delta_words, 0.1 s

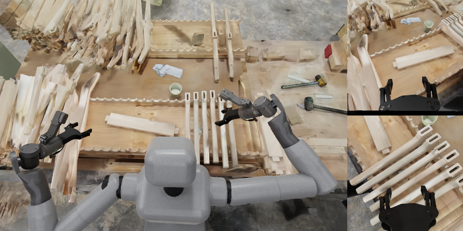R 228 912 510, -51 81 28, 51 3 86, 72. L -426 859 429, 36 57 74, 90 -2 -43, 72. Camera 1117, -1 87 50, 100 1 0

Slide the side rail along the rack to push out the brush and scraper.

R left 11 down 13 away 5 tipnear 2 ccw 3 tipright 6
